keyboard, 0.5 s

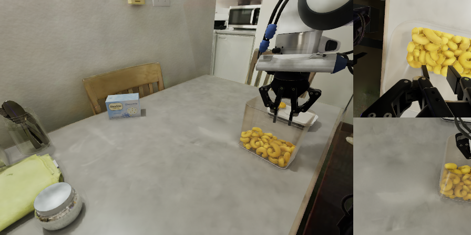R 289 257 412, 5 99 -13, -78 13 61, 32. Camera 374, -1 51 86, 100 2 0

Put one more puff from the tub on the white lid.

> a1 f23 s6 k3 q3 l1
